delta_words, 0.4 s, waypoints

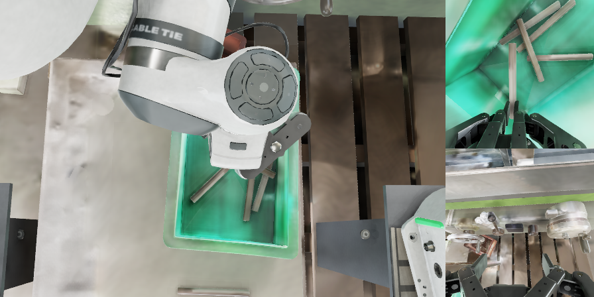R 486 342 345, -2 87 49, 100 4 -4, 89. L 43 719 203, -3 98 22, -75 12 -65, 11. Camera 809, 5 98 18, 100 -5 0

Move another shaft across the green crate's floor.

L left 13 down 5 away 5 tipaway 5 ccw 19 tipright 6 close 11
